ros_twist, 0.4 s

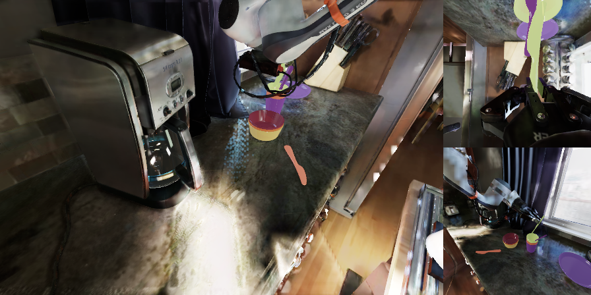R 619 -205 247, -1 -92 -38, 100 -1 0, 18. Camera 258 541 428, 52 -60 -61, -75 -67 1

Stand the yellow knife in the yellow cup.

twist: {linear: {x: -0.001, y: -0.001, z: -0.103}, angular: {x: 0.00, y: 0.00, z: 0.00}}
gripper: {position: 0.000}
